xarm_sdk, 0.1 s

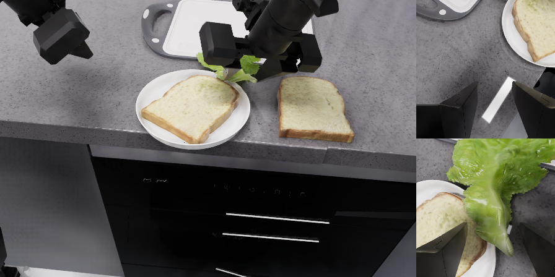R 335 -23 42, 25 32 -91, 32 -92 -23, 54. L 295 222 104, 28 -39 -88, -82 -57 -1, 35. Camera -177 6 420, 69 3 -72, 8 -100 3
right.set_servo_cartesian([335.5, -22.6, 41.7, -165.7, -19.6, 14.6])
right.set_gripper_position(533)
left.set_servo_cartesian([295.4, 221.6, 104.4, -179.4, -28.8, -55.3])
left.set_gripper_position(347)

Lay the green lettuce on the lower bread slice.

right.set_servo_cartesian([335.5, -22.6, 41.7, -165.7, -19.9, 14.2])
right.set_gripper_position(322)
left.set_servo_cartesian([295.3, 221.7, 104.5, -179.4, -28.8, -55.3])
left.set_gripper_position(346)
